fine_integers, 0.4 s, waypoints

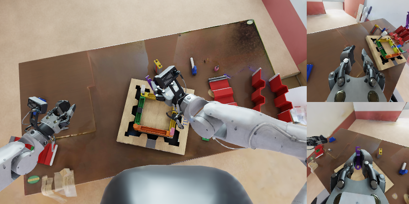R 484 26 252, 60 73 -34, 72 -67 -17, 9. L 406 343 169, 83 -47 -31, -40 -88 27, 19. Camera 190 16 1005, 28 1 -96, 4 -100 0
48407,2646,25177,-20480,-7499,-13217,882,40594,34306,16918,22114,-2589,14867,1869

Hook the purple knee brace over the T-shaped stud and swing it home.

46379,-21,19234,-21167,-12614,-9923,0,38497,49143,12035,25693,-3950,12834,1888
